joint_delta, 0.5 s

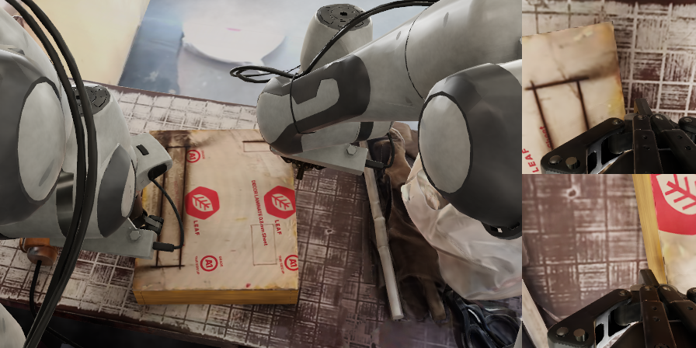R joints 9 28 16 -121 -3 148 27, 513 25 44, -6 10 -99, 5 99 10, 0. L joints -5 0 10 -167 -4 164 6, 325 274 44, -5 -1 -100, -2 100 -1, 0. Camera -107 -12 965, 55 9 -83, 17 -99 0

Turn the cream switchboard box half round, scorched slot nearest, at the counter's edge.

R567629479737468323547500 L462438437439527488371500
